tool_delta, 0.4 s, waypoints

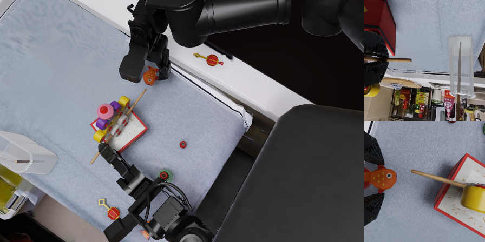R -88 848 329, -6 99 -16, -95 -1 32, 48. L -199 805 120, -67 34 66, -29 -94 19, 5. Camera 926, 0 97 22, 100 0 0

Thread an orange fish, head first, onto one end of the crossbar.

R513481459494500530455 L500500500500500500495
